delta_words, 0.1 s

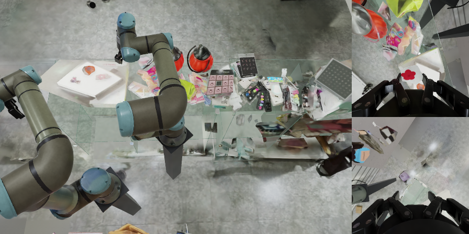R -715 1106 528, 0 100 0, -61 0 80, 88. L -274 1161 857, -22 97 11, -45 0 -89, 63. Camera 1390, 0 91 41, 100 0 0

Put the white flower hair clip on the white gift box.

R right 0 L left 73 down 26 near 21 ccw 11 close 40
